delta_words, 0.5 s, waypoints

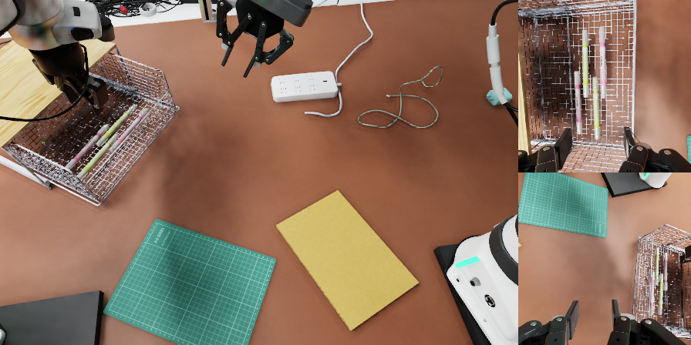R -51 404 482, -46 86 -22, -87 -40 27, 40. L -371 496 482, -14 99 7, 89 16 -43, 59. Camera 716, -2 85 53, 100 3 0

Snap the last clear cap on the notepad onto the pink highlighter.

done
